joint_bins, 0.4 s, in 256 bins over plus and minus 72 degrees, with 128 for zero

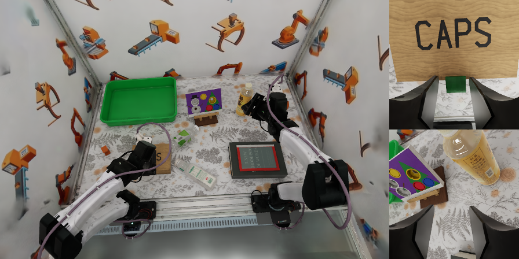R joints 6 71 45 1 -8 31, 381 -230 177, 88 22 -43, -3 -86 -50, 49. L joints -36 44 31 -47 -20 -25, 165 235 76, 57 -1 -82, -6 -100 -2, 44. Camera -193 27 950, 52 -1 -85, -5 -100 -2

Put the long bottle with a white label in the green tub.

128 128 128 128 128 128 133 128 128 129 128 128 128 119
